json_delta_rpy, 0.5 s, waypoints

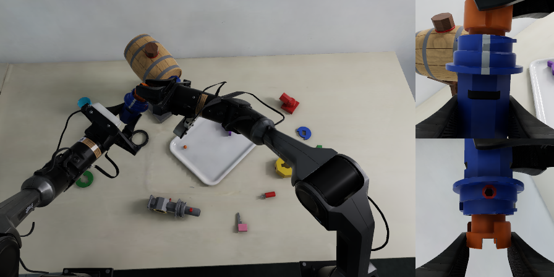R 421 130 276, 38 92 -5, -78 35 52, 38. L 397 182 207, 82 -49 -30, -57 -75 -34, 41. Camera 2 -4 857, 44 -1 -90, -3 -100 0

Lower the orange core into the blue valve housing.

{"right": {"position": {"x": -1.0, "y": 2.6, "z": -5.9}, "rotation": {"roll": -0.8, "pitch": 0.3, "yaw": 0.4}, "grip": 0.25}, "left": {"position": {"x": -0.2, "y": -1.0, "z": 1.3}, "rotation": {"roll": -0.5, "pitch": -0.3, "yaw": 0.1}, "grip": 0.28}}
